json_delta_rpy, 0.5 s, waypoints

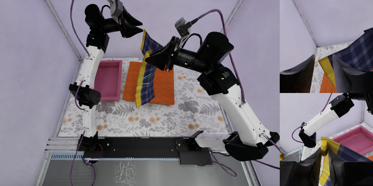R 230 -16 513, 33 94 8, 92 -30 -26, 12. L 454 19 495, 6 -99 13, -95 -10 -30, 33. Camera -116 14 846, 51 1 -86, 1 -100 -1

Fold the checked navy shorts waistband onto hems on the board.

{"right": {"position": {"x": 79.2, "y": 9.8, "z": 18.2}, "rotation": {"roll": 4.2, "pitch": 20.8, "yaw": -11.4}, "grip": 0.00}, "left": {"position": {"x": -15.3, "y": 65.8, "z": -1.1}, "rotation": {"roll": 2.8, "pitch": 5.9, "yaw": 10.6}, "grip": 0.48}}
